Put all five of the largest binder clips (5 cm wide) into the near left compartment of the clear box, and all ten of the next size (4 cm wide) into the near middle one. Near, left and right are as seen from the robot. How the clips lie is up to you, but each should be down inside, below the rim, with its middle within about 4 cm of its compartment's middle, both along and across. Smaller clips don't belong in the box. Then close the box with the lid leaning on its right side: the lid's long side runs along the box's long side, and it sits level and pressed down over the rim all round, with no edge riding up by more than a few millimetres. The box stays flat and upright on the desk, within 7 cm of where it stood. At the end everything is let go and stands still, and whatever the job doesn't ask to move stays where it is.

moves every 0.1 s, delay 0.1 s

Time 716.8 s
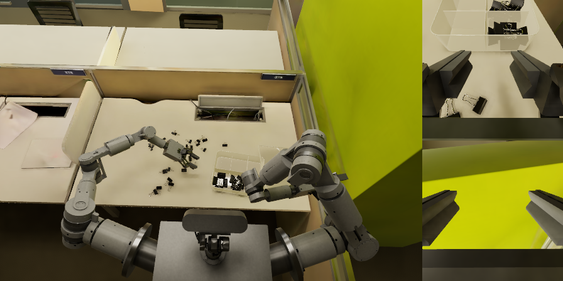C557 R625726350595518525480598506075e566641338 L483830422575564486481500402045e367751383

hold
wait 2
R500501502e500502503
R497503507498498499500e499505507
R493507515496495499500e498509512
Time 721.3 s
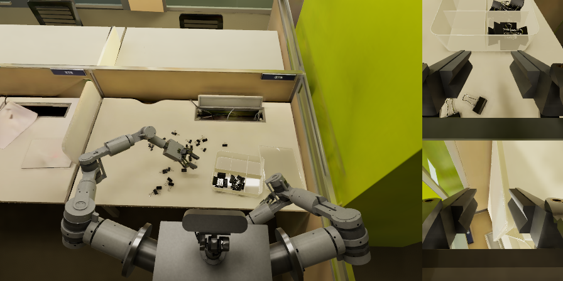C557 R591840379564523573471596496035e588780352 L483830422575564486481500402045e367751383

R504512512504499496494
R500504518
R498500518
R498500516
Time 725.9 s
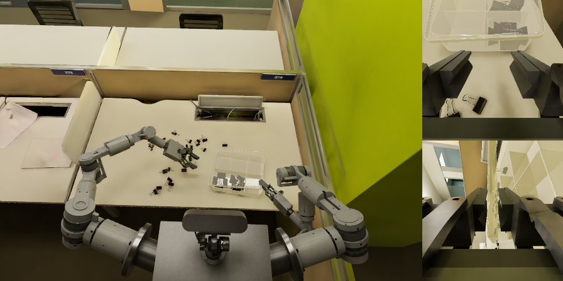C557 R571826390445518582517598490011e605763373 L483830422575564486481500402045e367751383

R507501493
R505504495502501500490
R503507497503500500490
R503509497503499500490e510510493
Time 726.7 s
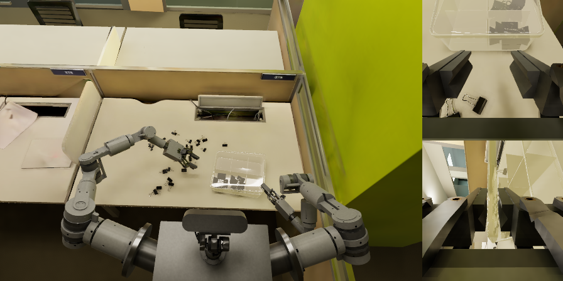C557 R574833387444510582513599497011e610771367 L483830422575564486481500402045e367751383

R503515500501500506490
R502509500501500503490
R500502500
hold
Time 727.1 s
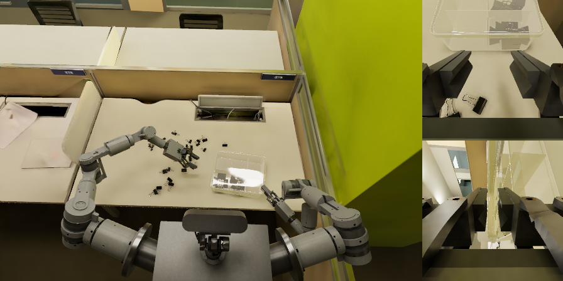C557 R575837387444506582508600498011e612776363 L483830422575564486481500402045e367751383

hold
R500500500500500500514
R501500500500500500507
R500500500500500499506
hold
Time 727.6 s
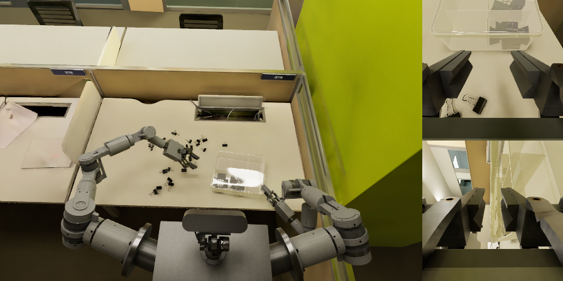C557 R575837387444506582508600498018e612775363 L483830422575564486481500402045e367751383

hold
hold
R506500499500502500500
R512501499500504500500
R514501498500505500500
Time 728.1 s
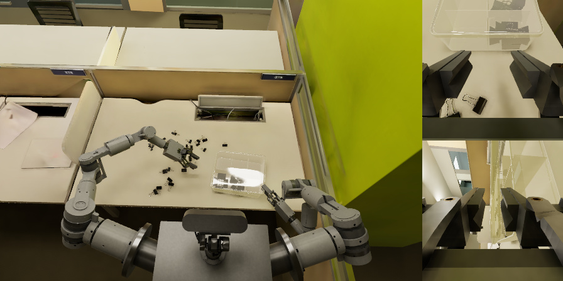C557 R577836387446506584508600498018e613776363 L483830422575564486481500402045e367751383

R515501497500505500500
R514498496500506500508
R513494495500506500508
R512484490500508500539
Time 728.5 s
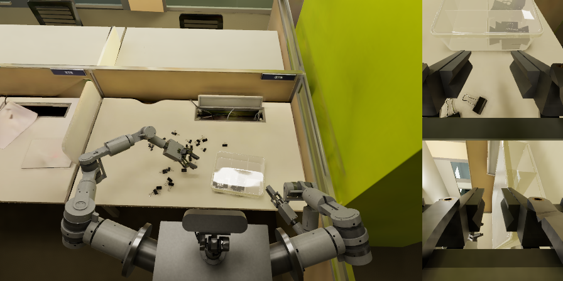C557 R583835385453505588507600498024e615778360 L483830422575564486481500402045e367751383

R512475485500510500535
R509479488500508500539e506502498
R506486491500506500521e511501498
R503493496499503501511
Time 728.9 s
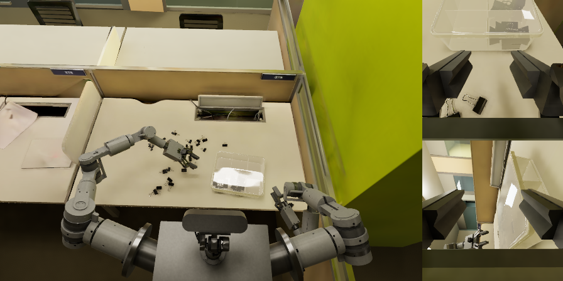C557 R587827380465505593508600497071e616779359 L483830422575564486481500402045e367751383

hold
hold
hold
hold
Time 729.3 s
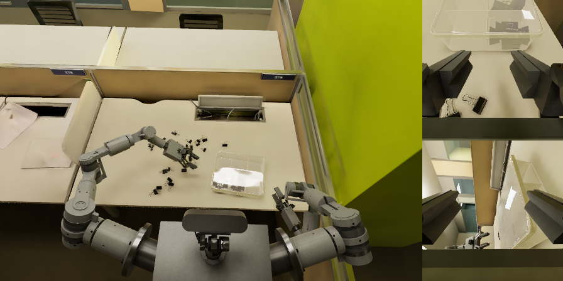C557 R587826380465506594507600496072e617779359 L483830422575564486481500402045e367751383

hold
hold
hold
hold
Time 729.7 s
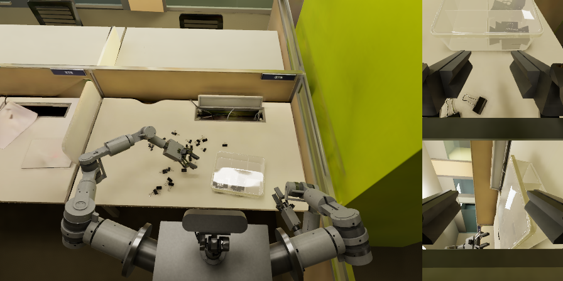C557 R587827380465506594507600496072e617779359 L483830422575564486481500402045e367751383

hold
hold
hold
hold
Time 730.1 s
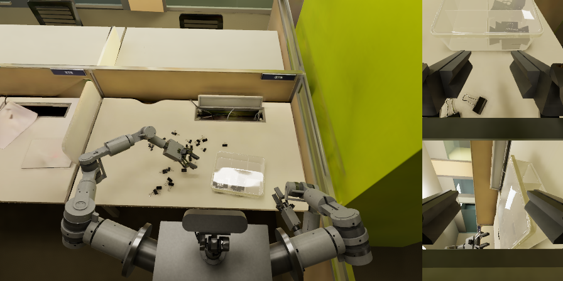C557 R587827380465506594507600496072e617779359 L483830422575564486481500402045e367751383

hold
hold
hold
hold
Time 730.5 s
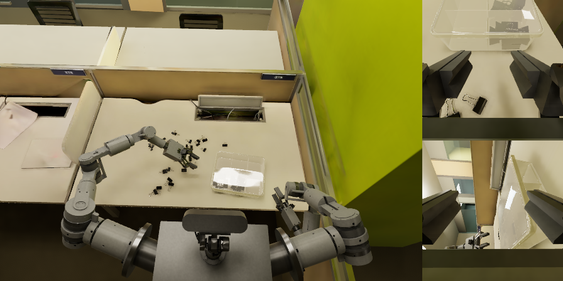C557 R587827380465506594507600496072e617779359 L483830422575564486481500402045e367751383

done
